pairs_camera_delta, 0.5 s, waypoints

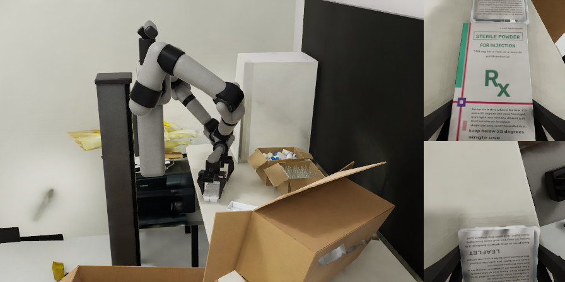R -1 209 1884, -4 99 15, -98 -7 16, 63. L 30 156 2039, -10 89 -45, -99 -5 12, 70. Camera 866, 0 -94 -34

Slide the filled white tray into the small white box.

R: position x=-5 y=+1 z=-5 rotation rx=-0.1 ry=+5.4 rz=+1.3 grip=-4 | L: position x=-3 y=+2 z=-2 rotation rx=-0.7 ry=-0.3 rz=+0.4 grip=-3
